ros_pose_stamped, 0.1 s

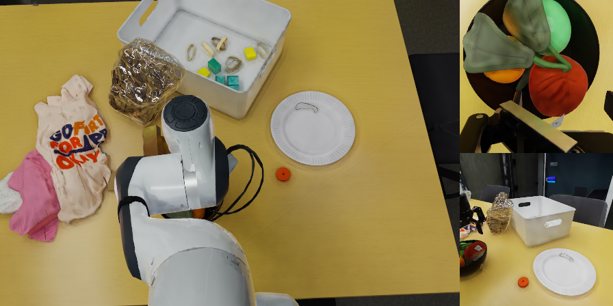R 344 23 115, 8 0 -100, 100 -3 8, 87. Camera -2 -5 1014, 40 -5 -92, -14 -99 0
pose: {position: {x: 0.3439, y: 0.0231, z: 0.1146}, orientation: {x: 0.718, y: 0.694, z: 0.031, w: 0.028}}
gripper: {position: 0.0874}

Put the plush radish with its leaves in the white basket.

pose: {position: {x: 0.3452, y: 0.0204, z: 0.0833}, orientation: {x: 0.725, y: 0.687, z: 0.031, w: 0.034}}
